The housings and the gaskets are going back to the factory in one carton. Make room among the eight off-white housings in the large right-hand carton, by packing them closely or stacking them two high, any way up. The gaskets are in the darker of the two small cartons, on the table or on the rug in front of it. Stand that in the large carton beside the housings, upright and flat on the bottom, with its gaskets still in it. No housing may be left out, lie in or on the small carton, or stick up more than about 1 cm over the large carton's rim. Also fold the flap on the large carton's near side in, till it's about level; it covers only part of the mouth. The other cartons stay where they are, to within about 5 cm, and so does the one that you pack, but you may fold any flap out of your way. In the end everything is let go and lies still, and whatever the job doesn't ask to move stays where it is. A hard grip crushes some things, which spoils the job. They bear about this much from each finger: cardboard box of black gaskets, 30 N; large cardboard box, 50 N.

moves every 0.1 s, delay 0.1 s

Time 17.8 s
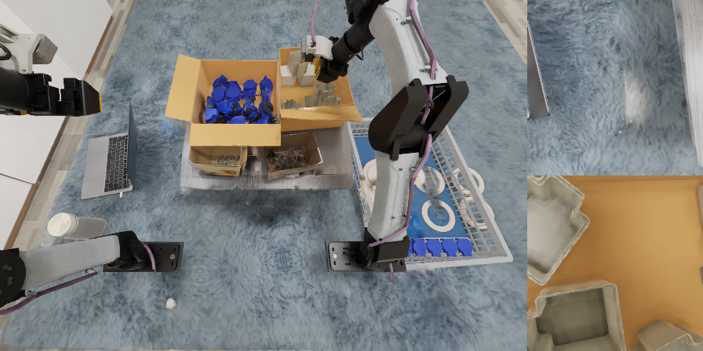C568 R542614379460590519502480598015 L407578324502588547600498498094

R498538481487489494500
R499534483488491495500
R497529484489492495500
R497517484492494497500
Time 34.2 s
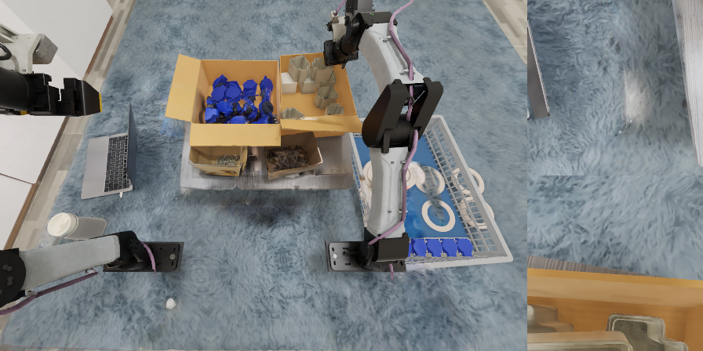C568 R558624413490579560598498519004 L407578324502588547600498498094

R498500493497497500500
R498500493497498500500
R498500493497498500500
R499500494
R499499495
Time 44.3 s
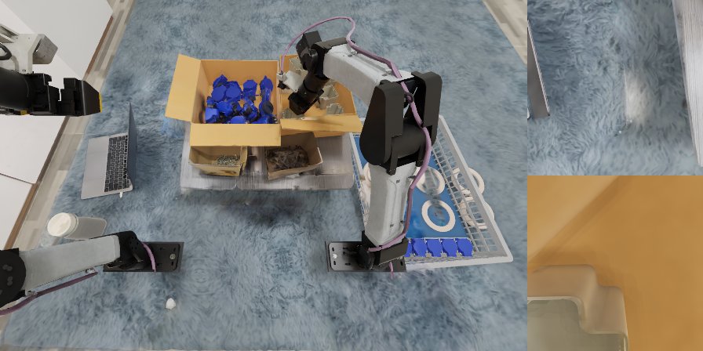C568 R529638369480596518566500575004 L407578324502588547600498498094

hold
hold
hold
R500503501
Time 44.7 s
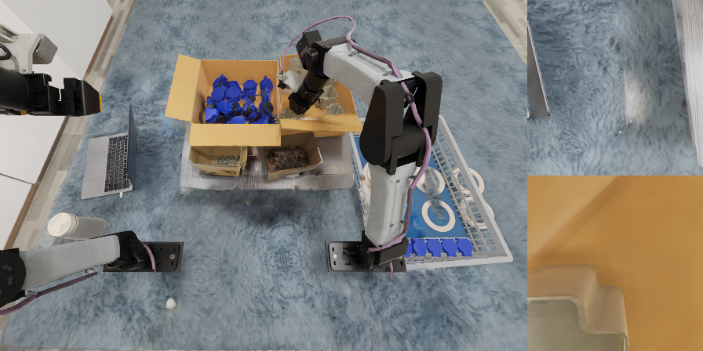C568 R529637369480596518566500575004 L407578324502588547600498498094

R500503500
R500504500
R500504500
R500503500
R500502500
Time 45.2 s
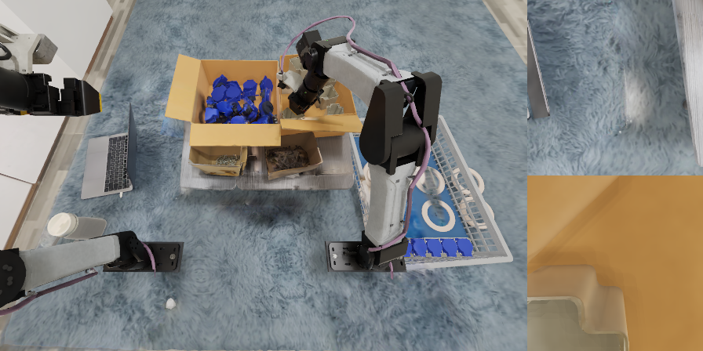C568 R529638369481597517566500575004 L407578324502588547600498498094

hold
hold
R506493498498502499500
R512485496496503499500
R517471497496510499500
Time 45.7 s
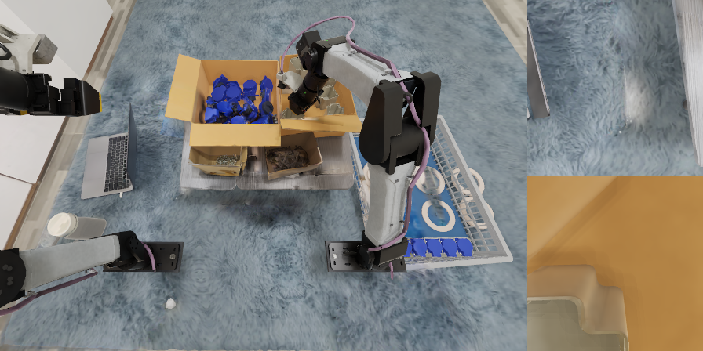C568 R529636369481597516566501575004 L407578324502588547600498498094

R522461499496517498500
R525454501497525498500
R526450503499530498500
R530463506500532498500
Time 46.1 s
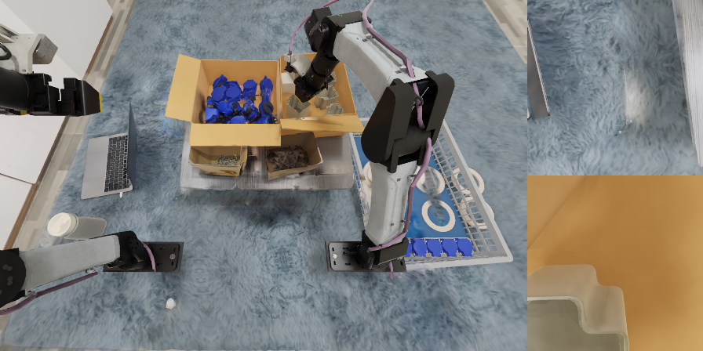C568 R534621373483596521579501561004 L407578324502588547600498498094

R535476510500533498500
R541492512499534498500
R545499515499534498500
R545503515499532498500
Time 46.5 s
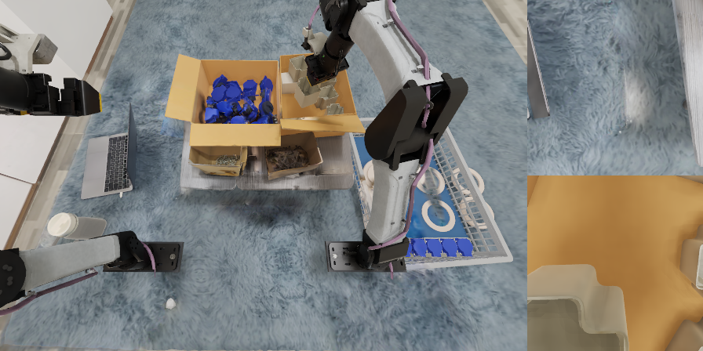C568 R543614377489596527594501533004 L407578324502588547600498498094

R543503515500531498500
R538502517502526498500
R535501518503521498500
R530502520504515498500
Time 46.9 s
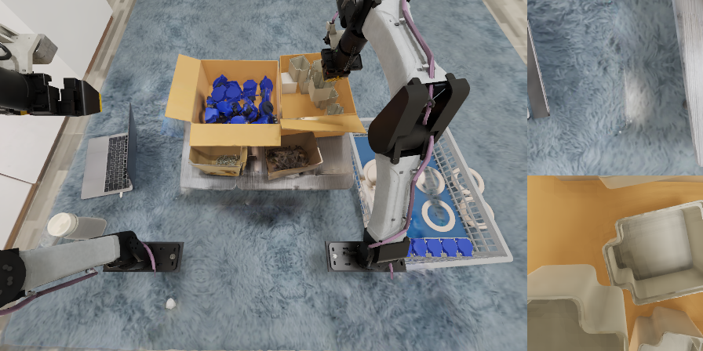C568 R554616382496596529600502508004 L407578324502588547600498498094

R528504520504510498500
R521508515503507498500
R515511511501504497500
R510512509501503497500
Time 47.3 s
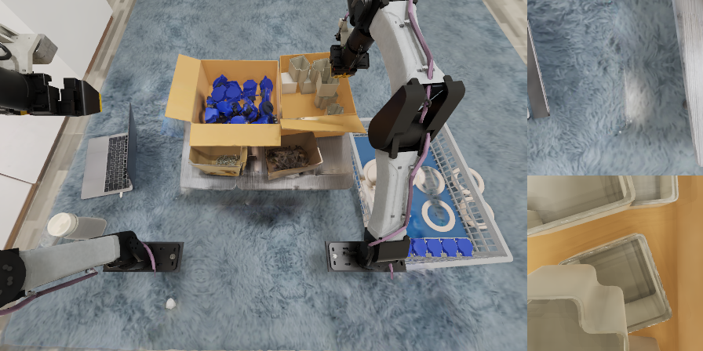C568 R561618386498595530600502500004 L407578324502588547600498498094

R506514509500502497500
R506513509501502497500
R506512508501502497500
R506506507502502497500
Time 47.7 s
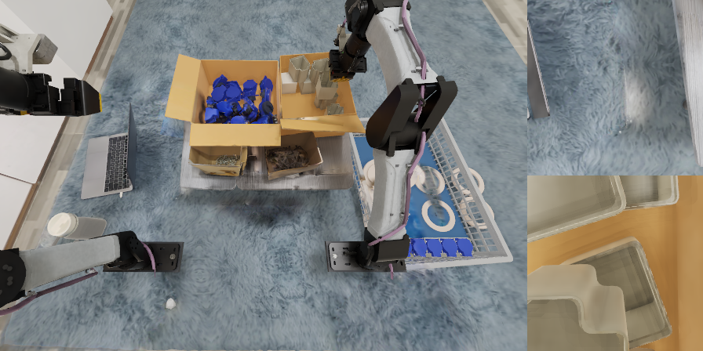C568 R561623388498596528600502500004 L407578324502588547600498498094

R506503506502502497500
R506503504501502497500
R506503504501502497500
R506502504501501497500
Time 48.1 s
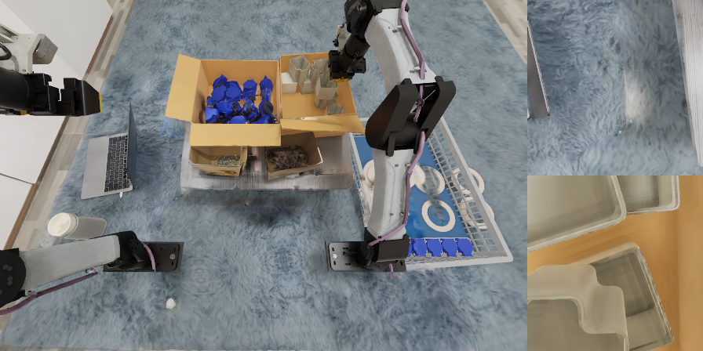C568 R561624388498596528600502499004 L407578324502588547600498498094

R506500504502501497500
R505499504502501498500
R504499503
R503499502
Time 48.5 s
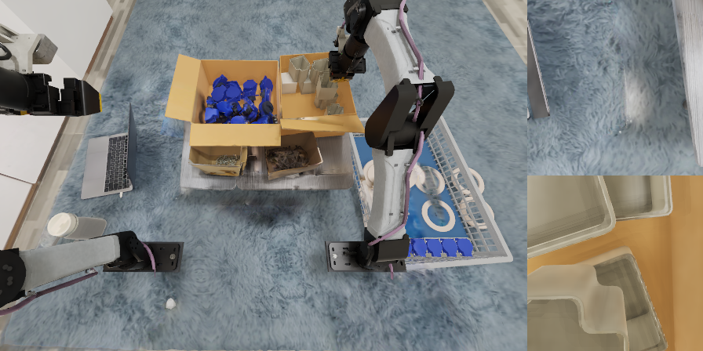C568 R562624389500596529600500499004 L407578324502588547600498498094

R502500500
hold
hold
hold
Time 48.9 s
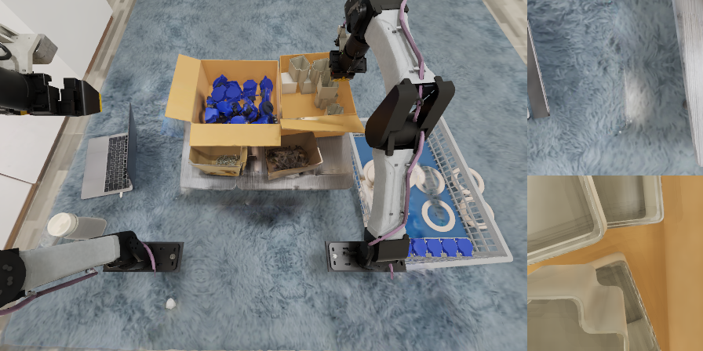C568 R562624389501595530600500498004 L407578324502588547600498498094

hold
R500500499500500500515
R500499499500500500515
R500497498500500500509
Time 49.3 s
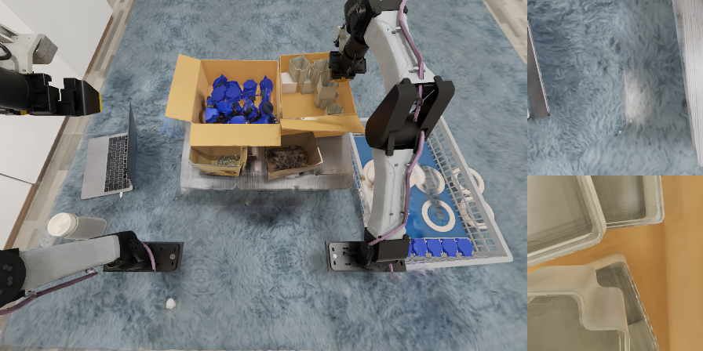C568 R562625389501596529600500498017 L407578324502588547600498498094

R500494500
R500494500
R500494500
R500494500
R500495500
R500483499503500500500
R500471499506500501500
R500461498508500501500
R500454498510501501500
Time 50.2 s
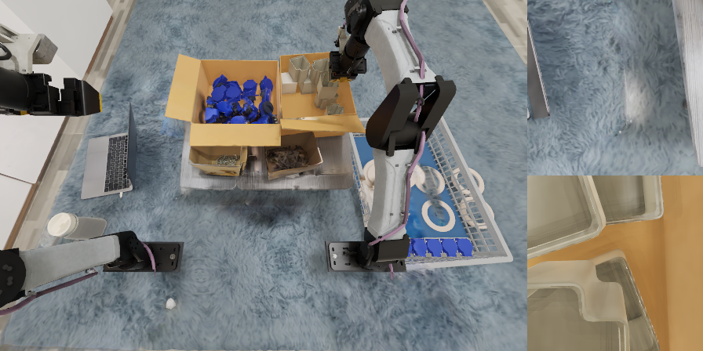C568 R562621389501595532600500498017 L407578324502588547600498498094

R498455494509503501500
R496458492508505502500
R491463478504513503500
R487467466501520504500
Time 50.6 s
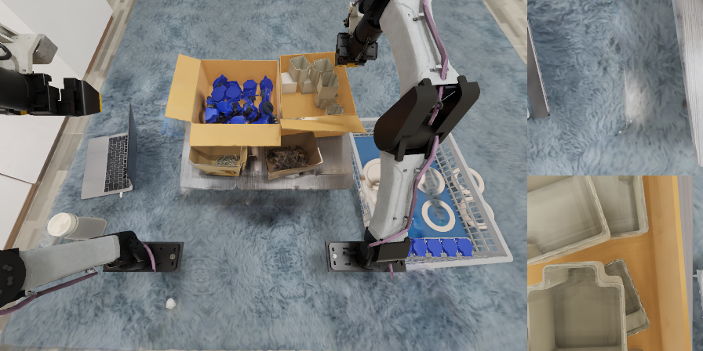C568 R563606387501591542600502493017 L407578324502588547600498498094

R479471449498527506500
R474474441498531508500
R473481433497537510500
R474487429497542510500
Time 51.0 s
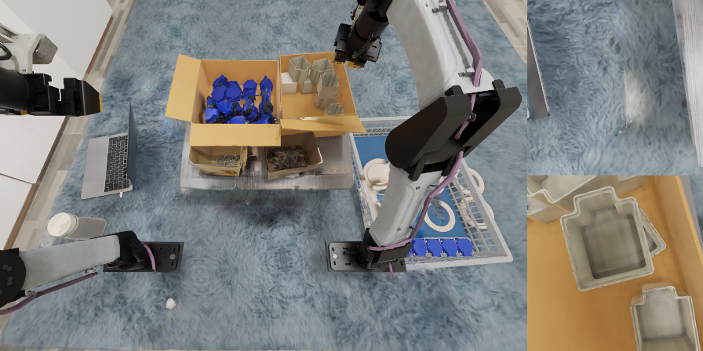C568 R554595370505591541594509468017 L407578324502588547600498498094

R474495427496545511500
R473501426496545511500
R472508428496544510500
R472513429497543509500
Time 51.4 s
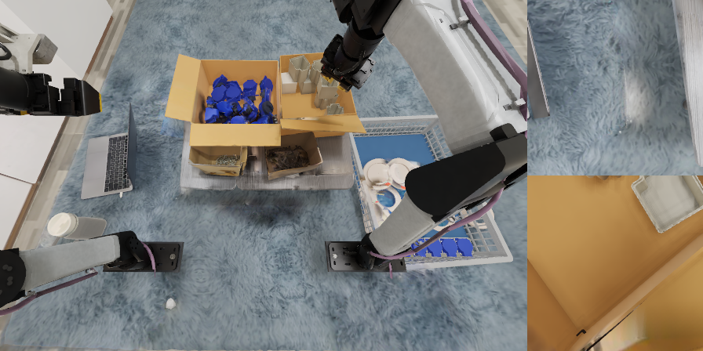C568 R543591346508593536574519435017 L407578324502588547600498498094

R470518434497539507500
R470522438497535505500
R475522448498529503500
R480523455498523500500
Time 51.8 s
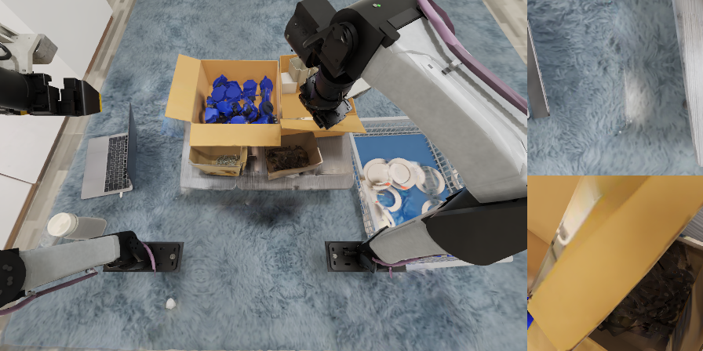C568 R530595325508595531551523417017 L407578324502588547600498498094

R488518468498516498500
R493514477498509496500
R500510487499506496500
R505508492499504495500
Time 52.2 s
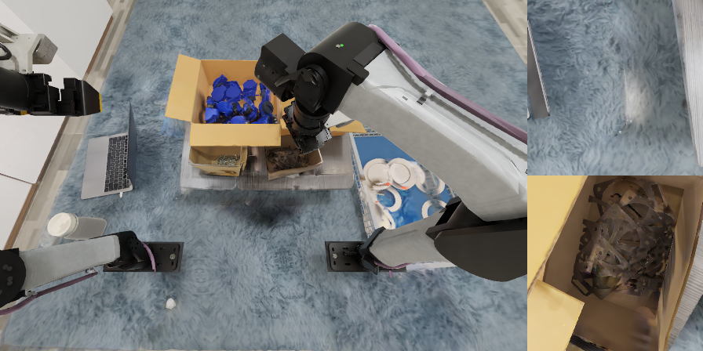C568 R525599317509595529541523412017 L407578324502588547600498498094

R507506495499502495500
R507505496499501494500
R507505496499500494500
R507505496499500494500
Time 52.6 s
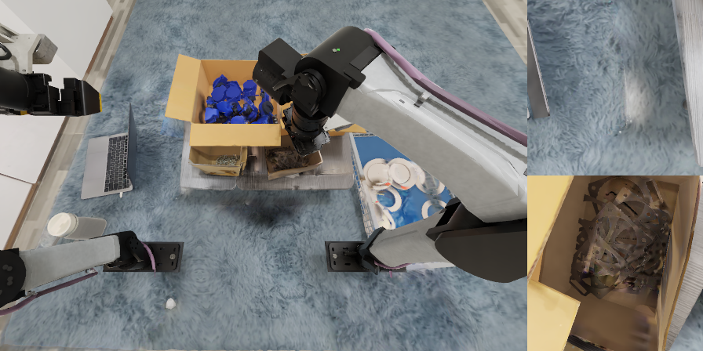C568 R525599317510595529539523411017 L407578324502588547600498498094

R506506496498500495500
R505504497498500496500
R503503499
R501502500
